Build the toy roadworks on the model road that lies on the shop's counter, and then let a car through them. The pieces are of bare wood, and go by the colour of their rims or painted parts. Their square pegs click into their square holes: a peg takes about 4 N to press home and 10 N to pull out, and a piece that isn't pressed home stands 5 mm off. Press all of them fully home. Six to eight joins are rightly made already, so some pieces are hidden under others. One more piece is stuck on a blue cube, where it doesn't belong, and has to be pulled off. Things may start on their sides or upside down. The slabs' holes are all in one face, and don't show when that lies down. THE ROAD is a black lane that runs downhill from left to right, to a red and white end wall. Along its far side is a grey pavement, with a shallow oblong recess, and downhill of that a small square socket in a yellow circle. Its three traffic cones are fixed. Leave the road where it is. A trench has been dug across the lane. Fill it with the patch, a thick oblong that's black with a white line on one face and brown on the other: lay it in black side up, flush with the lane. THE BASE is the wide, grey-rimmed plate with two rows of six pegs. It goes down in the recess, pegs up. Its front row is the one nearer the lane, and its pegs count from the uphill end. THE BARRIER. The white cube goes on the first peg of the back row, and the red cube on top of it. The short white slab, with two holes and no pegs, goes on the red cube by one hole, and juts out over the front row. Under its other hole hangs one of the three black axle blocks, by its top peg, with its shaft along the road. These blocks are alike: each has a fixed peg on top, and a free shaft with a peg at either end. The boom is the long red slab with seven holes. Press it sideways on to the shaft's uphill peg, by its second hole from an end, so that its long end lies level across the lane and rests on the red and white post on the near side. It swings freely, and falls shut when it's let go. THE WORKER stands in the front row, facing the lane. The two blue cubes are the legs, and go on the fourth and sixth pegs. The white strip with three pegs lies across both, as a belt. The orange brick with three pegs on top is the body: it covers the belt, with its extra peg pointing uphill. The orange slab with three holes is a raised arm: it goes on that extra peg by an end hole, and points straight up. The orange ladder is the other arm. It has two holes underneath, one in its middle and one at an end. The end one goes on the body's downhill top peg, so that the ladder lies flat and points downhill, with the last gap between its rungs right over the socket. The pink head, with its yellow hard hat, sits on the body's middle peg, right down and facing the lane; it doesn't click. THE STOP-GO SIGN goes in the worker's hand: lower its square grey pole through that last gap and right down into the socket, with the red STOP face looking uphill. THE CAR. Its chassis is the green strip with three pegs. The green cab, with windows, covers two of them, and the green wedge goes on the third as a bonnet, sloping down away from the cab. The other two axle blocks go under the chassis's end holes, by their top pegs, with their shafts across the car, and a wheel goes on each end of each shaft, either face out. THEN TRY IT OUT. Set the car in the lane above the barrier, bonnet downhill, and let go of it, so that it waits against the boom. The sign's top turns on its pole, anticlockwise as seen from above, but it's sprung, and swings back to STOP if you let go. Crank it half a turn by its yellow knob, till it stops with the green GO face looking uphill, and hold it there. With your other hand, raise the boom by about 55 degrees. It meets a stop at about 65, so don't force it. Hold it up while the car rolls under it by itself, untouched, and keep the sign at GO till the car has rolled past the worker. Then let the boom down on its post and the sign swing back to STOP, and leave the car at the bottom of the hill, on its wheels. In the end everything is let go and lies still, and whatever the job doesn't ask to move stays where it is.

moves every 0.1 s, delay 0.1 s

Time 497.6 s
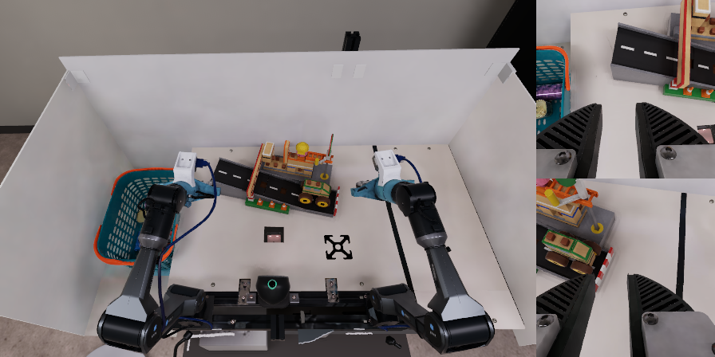C557 R570693369490577563599500516027 L446692368505577564600501491027

hold
hold
hold
hold
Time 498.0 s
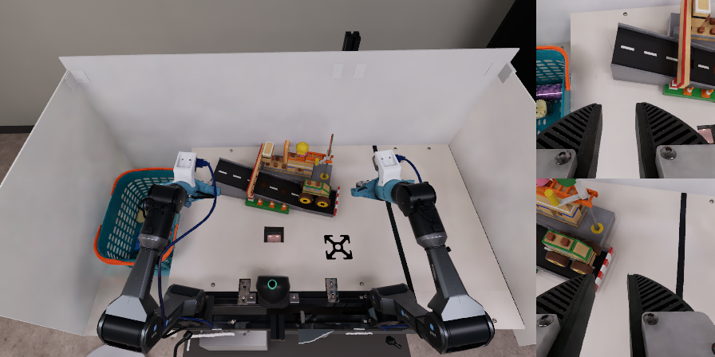C557 R570693369490577563599500516027 L446692368505577564600501491027

done
